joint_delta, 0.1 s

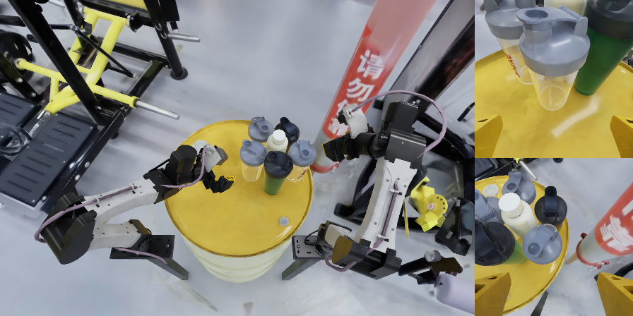R joints -21 63 85 -81 -33 -41, 234 -302 324, 59 36 -72, 51 -86 -1, 73. L joints -44 68 33 7 16 5, 229 27 165, 42 -78 -46, -87 -49 4, 93. Camera -199 -17 986, 49 0 -87, 0 -100 0

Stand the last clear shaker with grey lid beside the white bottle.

R500500500500500500501 L500459617330481517501
